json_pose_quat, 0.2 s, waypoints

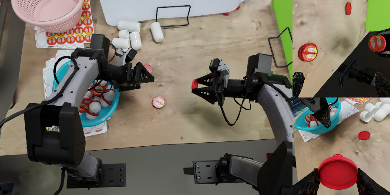R 274 -133 166, 28 86 -44, 86 -42 -28, 48. L 300 47 150, -6 -84 -53, -10 -53 84, 93. Camera 14 44 815, 33 0 -94, -3 -100 -1
{"right": {"position": [0.274, -0.133, 0.166], "rotation": [0.376, -0.756, -0.382, -0.374], "gripper": 0.048}, "left": {"position": [0.300, 0.047, 0.150], "rotation": [0.483, 0.873, -0.059, -0.003], "gripper": 0.093}}

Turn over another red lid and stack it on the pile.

{"right": {"position": [0.286, -0.101, 0.193], "rotation": [0.421, -0.681, -0.401, -0.444], "gripper": 0.037}, "left": {"position": [0.306, 0.045, 0.174], "rotation": [0.568, 0.823, -0.022, 0.005], "gripper": 0.094}}
